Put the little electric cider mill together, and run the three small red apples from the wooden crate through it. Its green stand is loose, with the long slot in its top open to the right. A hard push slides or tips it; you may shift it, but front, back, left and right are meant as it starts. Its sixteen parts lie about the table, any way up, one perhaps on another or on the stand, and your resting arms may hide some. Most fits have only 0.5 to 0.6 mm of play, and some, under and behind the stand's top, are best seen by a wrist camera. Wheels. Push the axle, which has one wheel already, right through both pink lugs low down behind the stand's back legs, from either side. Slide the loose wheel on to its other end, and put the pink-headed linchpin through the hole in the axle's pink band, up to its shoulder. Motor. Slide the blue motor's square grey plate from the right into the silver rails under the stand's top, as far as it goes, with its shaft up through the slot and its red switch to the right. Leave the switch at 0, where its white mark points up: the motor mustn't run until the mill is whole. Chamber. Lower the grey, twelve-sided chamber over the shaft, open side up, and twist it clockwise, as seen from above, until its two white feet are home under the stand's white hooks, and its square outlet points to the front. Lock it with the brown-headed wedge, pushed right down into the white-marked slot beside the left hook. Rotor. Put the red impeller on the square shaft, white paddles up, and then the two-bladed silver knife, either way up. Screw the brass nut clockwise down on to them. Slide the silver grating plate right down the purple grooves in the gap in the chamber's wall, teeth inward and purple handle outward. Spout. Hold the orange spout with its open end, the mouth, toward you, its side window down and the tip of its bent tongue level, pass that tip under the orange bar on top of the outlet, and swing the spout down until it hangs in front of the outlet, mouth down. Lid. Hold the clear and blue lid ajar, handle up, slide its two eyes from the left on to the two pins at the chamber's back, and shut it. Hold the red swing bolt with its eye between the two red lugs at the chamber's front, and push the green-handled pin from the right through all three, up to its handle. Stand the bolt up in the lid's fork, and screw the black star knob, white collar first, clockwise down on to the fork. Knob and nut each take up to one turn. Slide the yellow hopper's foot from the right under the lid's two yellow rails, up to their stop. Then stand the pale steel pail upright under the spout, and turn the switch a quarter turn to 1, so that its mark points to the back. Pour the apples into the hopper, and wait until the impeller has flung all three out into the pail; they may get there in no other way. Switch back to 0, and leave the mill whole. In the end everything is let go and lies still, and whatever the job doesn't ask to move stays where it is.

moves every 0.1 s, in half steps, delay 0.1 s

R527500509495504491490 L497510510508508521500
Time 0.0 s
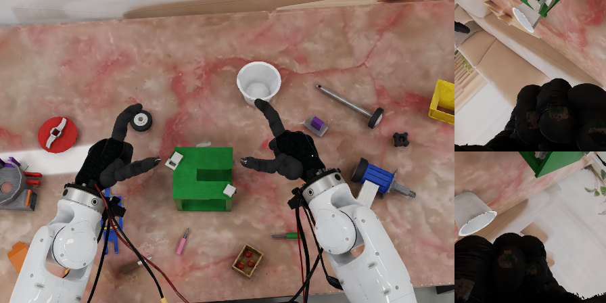C570 R515760350404521520480503402096e584739231 L463756345594511532467511594095e412740220

R554500519488506483490 L492522519514514541500
R593496533482512472480 L487528531519518552495
R617492543477514466485 L489530533521520556495
R628492548477516464491 L489530533521522560495
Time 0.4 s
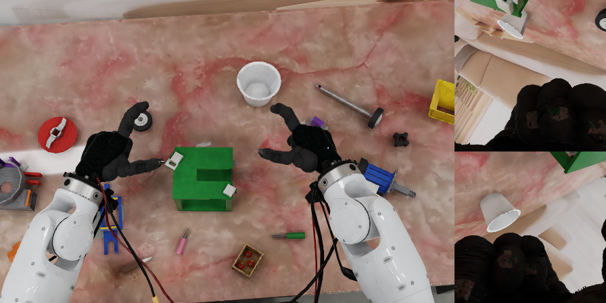C570 R528762353409537521475494403073e589737234 L461761349590535525476492597091e408738226

R630494550477516464500 L489528533521522560500
R626512548477514464500 L487528535521522558500
R626524550477514464500 L489530533521520558500
R618546545477514464500 L489530533521520560495
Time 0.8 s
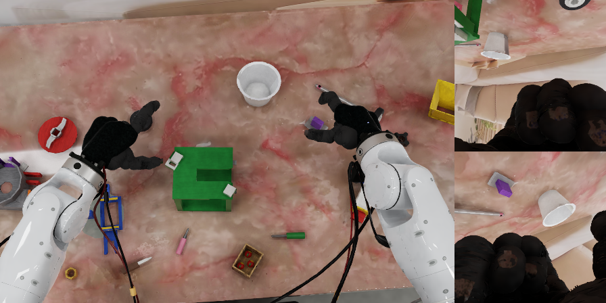C570 R553765362424562521462485409067e598730243 L459767355571568520499472596087e403734236

R612558544479514466500 L491528533521522558495
R607570540479514470500 L489528533521522558495
R605572540479514470500 L489530533521522558500
R597568537478512472500 L489530531521522558500
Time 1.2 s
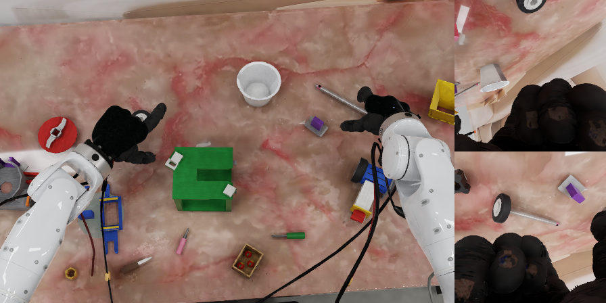C570 R575778369443581516450481416067e600725254 L457774362540588524528463589080e401730245

R585562536480512476500 L489530533521520560500
R560544528488508483500 L491530531521520560495
R538530520491506489500 L495530532519522558495
R517514512495502493500 L493532531519522558495
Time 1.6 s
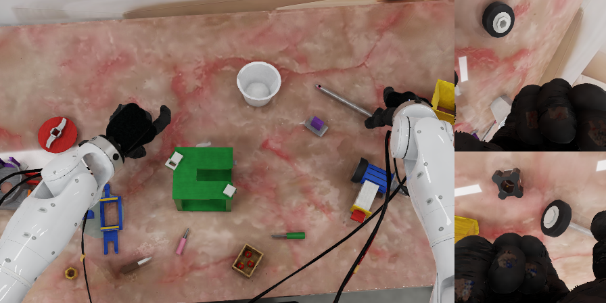C570 R591789375457590509441480422067e596723264 L454780368504594535556469577075e401727253

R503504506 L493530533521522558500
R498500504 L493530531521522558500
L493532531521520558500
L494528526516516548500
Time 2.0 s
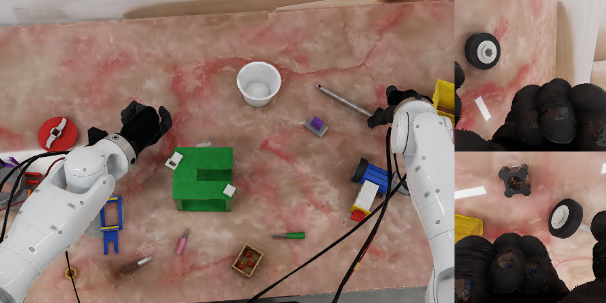C570 R593790376459591508440480422067e595723267 L452786374472582550576487563071e404724261

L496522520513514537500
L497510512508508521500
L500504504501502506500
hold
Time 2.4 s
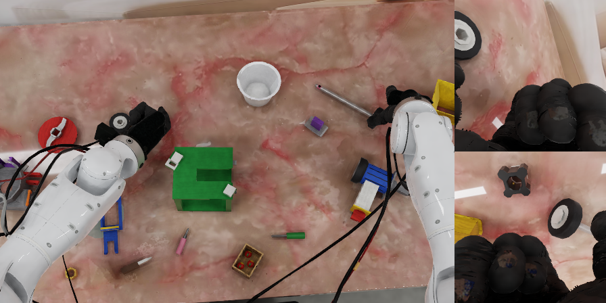C570 R592790376459591508440480422067e595723267 L451790377460571558583500556071e407723265

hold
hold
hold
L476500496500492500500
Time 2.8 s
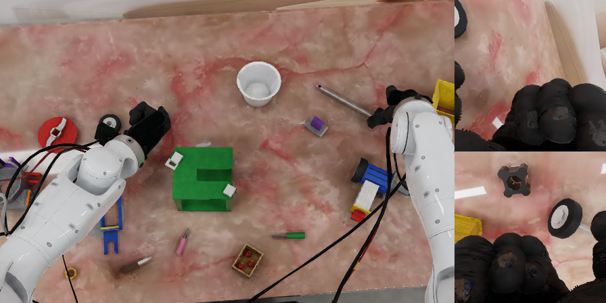C570 R592790376459591508440480422067e595723267 L451790378460571558583500556071e407723265

L453500492500486500500
L431502486500480500500
L421502485498478500500
L437502486498482500500
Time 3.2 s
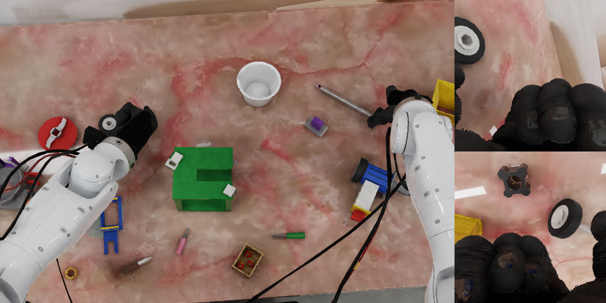C570 R592790376459591508440480422067e595723267 L441790376454570554576500565071e405723262

L455500492500488500500
L480502494
L492502497
hold
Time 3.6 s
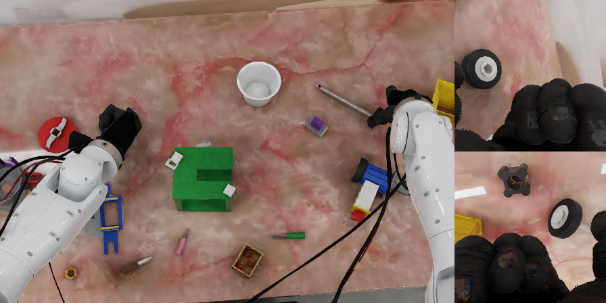C570 R592790376459591508440480422067e595723267 L434790375450571550571501570071e402723260

hold
R498526498 L487522509
R496554498 L476546520
R496556496 L474546520
R496542496 L483534514
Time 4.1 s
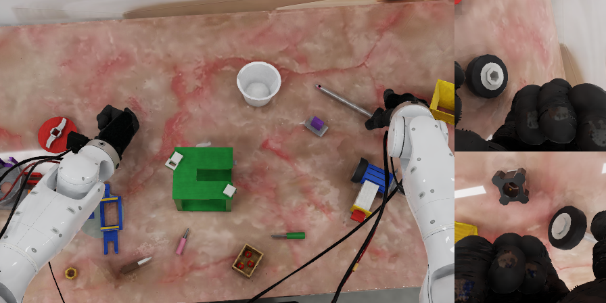C570 R592796376459591508440480422067e593724268 L431795377451571550571500570071e405724262

R494516503500502500491 L495518508500500500487
R491504505500502500491 L502514498500500500487
R491496509500500500494 L505510494500500500492
R493496505 L505510494
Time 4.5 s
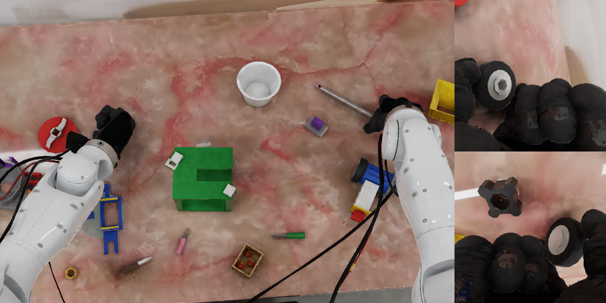C570 R591800376459591508440480422057e591725269 L430799378450571550571500571057e408725263

R496498504500500500484 L502508496500500502484
R498500502500500500485 L500504498500500502486
R500500500500500500492 L502502498500502500492
R502500500500500500492 L500502498500502500492
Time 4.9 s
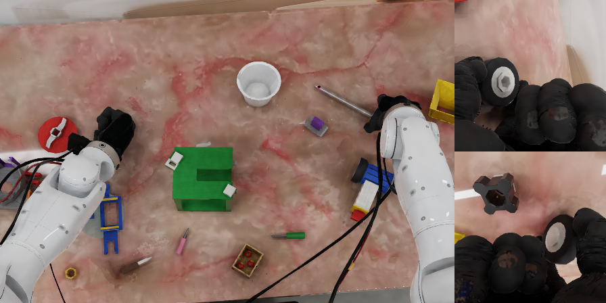C570 R590799377459591508440480422050e590725269 L431800378450571550571500571050e408725263

R502500500500500500492 L500502498500500500492
R502472500 L498476498
R500446500 L498450500
R504438502 L502438502
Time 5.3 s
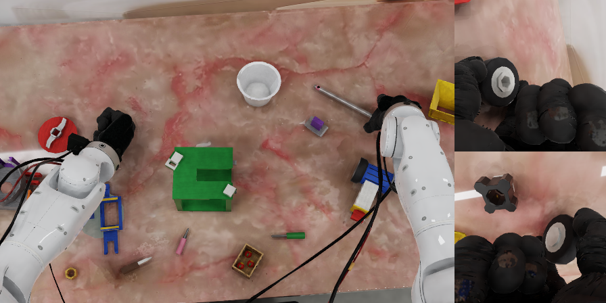C570 R590796377459591507441479422050e591725269 L430798377450571549571501571049e407724263

R506446501 L502440504
R506472499 L502464504
R504488500 L502482504
L502494502
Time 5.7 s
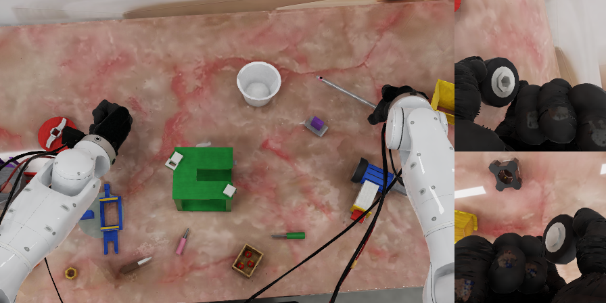C570 R590788377459591508441480422050e594723268 L430789377450571550571500570049e402722261

L500496502
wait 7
R479502486502490502490 L517504492492494481490
R458504472502478504490 L532510481483486464490
R432510452503462508490 L545514474480480452490
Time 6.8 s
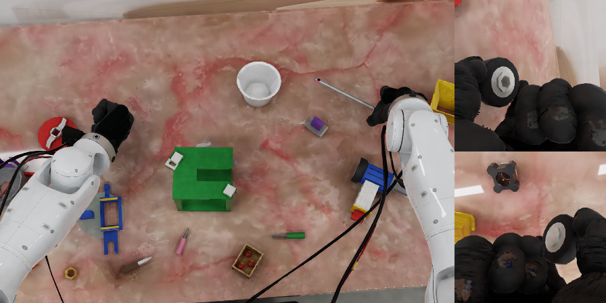C570 R587788375458590506444480420049e596723266 L432789377455577545568497573049e402723261

R415512440503452510490 L551518471477478446490
R408516431503448508490 L551520469477476444490
R406516431503446508490 L549518470477476444490
R417518438503454508490 L549520468475476445490
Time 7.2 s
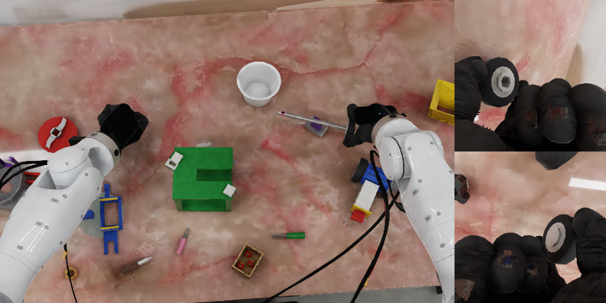C570 R570789365452587494475479405049e600724258 L442792371483595526552486584049e404726258

R430518449501464506490 L547520468475476445490
R439530466500478504490 L549520468475476443490
R442540481500488502490 L547524466475476443490
R449542489 L545524468475476445490
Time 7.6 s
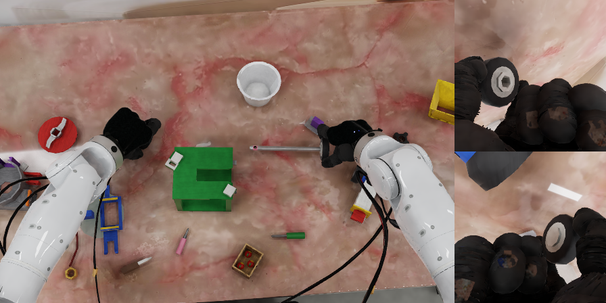C570 R557794356451586484497480402049e601724255 L452795365521597510530484594049e409731254

R456536494 L545526466475476445490
R476518500 L547524466475476445490
R488504501 L545526466475478445490
R496498504 L537522471480482456490
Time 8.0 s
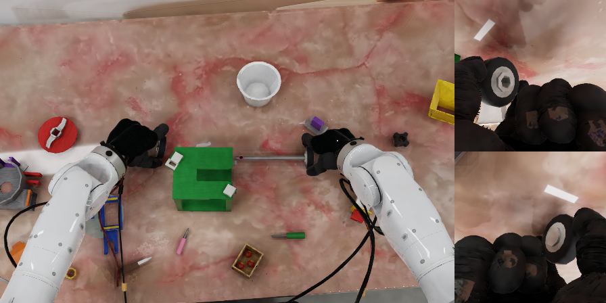C570 R551800354451585482499479402049e597727255 L462798359557582501509493599049e414736250

R496498504 L528520476483486466490
R498498504 L517512486490492481490
R496498504 L507510493496498496490
R498500502 L500506496
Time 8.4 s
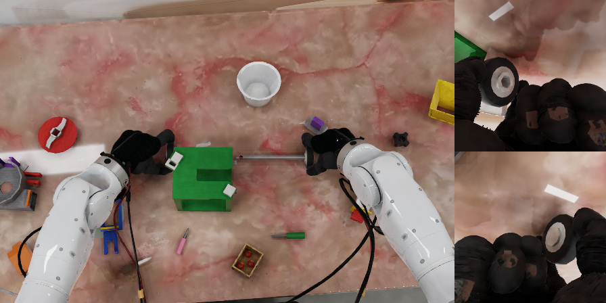C570 R551800355451585483499479402049e597727255 L466800356572570499501501600049e418739248

R498500502 L502504496
L502504498
L502504496
L502504498
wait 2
